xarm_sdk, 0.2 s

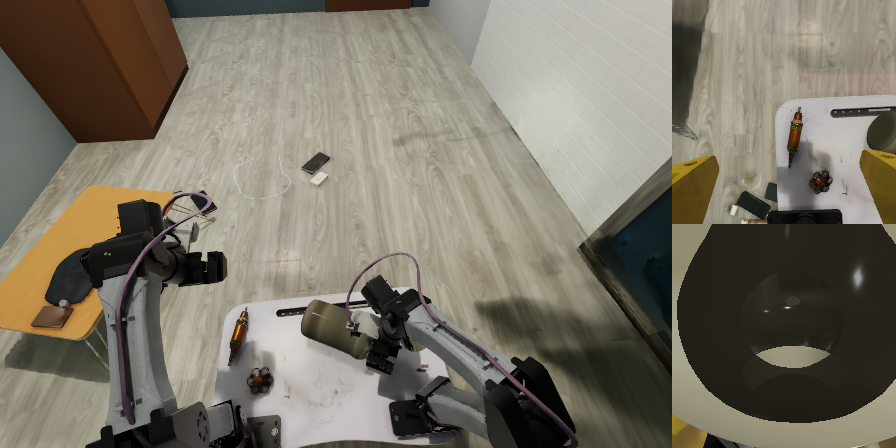R 156 -134 62, 3 10 -99, 90 -44 -1, 94. L 276 273 296, 43 -2 -90, 1 -100 2, 94. Camera -92 -10 881, 62 -4 -78, -9 -100 -2
right.set_servo_cartesian([156.0, -134.3, 62.2, -179.2, -6.2, 64.1])
right.set_gripper_position(850)
left.set_servo_cartesian([276.1, 273.2, 296.1, 178.5, -25.6, 1.2])
left.set_gripper_position(850)

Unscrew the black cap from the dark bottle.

right.set_servo_cartesian([161.6, -130.0, 60.3, -179.6, -7.6, 63.6])
